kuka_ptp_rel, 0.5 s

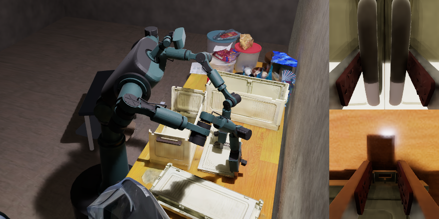R joints 12 100 144 29 -89 46 62, 754 -129 18, 17 -3 -98, -19 -98 0, 22. L joints -42 107 66 -45 32 -51 -28, 685 75 31, 0 1 -100, 20 98 1, 37. Base. Head 0 75. Camera 519 -1413 1272, -9 82 -56, 99 11 0

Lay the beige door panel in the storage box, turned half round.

R: PTP_REL {A1 11.23, A2 -3.80, A3 0.65, A4 12.70, A5 2.07, A6 4.99, A7 4.35}
R: GRIP(7.1)
L: PTP_REL {A1 -12.57, A2 -2.28, A3 -5.40, A4 -11.22, A5 0.67, A6 -2.66, A7 -3.61}
L: GRIP(0.0)
